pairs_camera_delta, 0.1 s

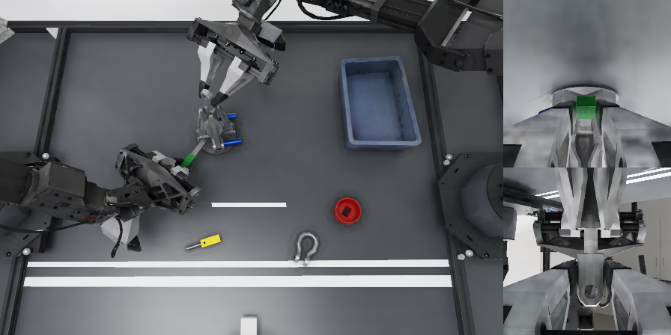R -70 -121 603, -48 83 28, 83 54 -17, 20. L -132 -2 687, 37 -28 89, -82 -54 17, 14. Camera 704, -1 -29 -96

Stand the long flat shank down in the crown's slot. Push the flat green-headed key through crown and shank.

R: position x=+0 y=+0 z=+0 grip=-20 | L: position x=-2 y=-3 z=+10 rotation rx=+0.1 ry=-0.9 rz=-0.6 grip=-14
